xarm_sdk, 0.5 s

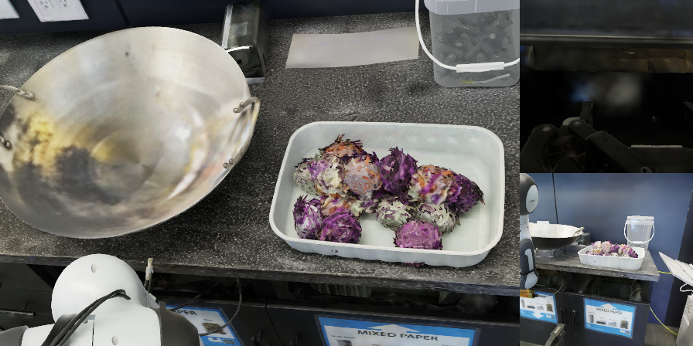R 697 359 -138, 95 2 -30, -3 100 -1, 83. Camera 158 -196 873, 56 29 -78, 20 -96 -21
arm.set_servo_cartesian([696.9, 358.8, -138.5, -178.1, 72.2, -176.5])
arm.set_gripper_position(807)

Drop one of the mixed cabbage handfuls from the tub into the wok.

arm.set_servo_cartesian([700.6, 359.2, -137.2, -180.2, 71.9, -178.9])
arm.set_gripper_position(846)
